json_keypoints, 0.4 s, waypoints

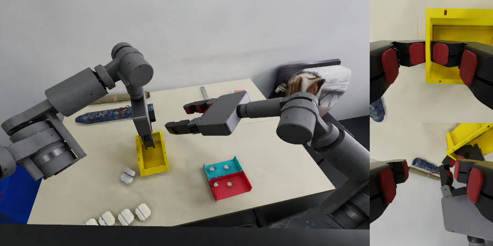R 656 39 919, 45 68 -57, -84 55 0, 106. L 637 182 794, 13 3 -99, -97 -20 -14, 2. Base. Camera 138 0 1455, 67 2 -74, 2 -100 -1
{"right": {"points": [602.2, -42.7, 987.7, 709.0, 5.0, 919.1, 603.6, 74.0, 918.7]}, "left": {"points": [621.2, 178.4, 912.9, 626.7, 179.8, 792.5, 647.6, 184.2, 795.4]}, "base": [0.0, 0.0, 0.000]}

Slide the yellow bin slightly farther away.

{"right": {"points": [602.2, -42.5, 987.6, 708.9, 5.1, 919.0, 603.4, 74.0, 918.4]}, "left": {"points": [622.1, 176.4, 908.3, 628.4, 177.5, 788.1, 647.9, 181.4, 790.8]}}
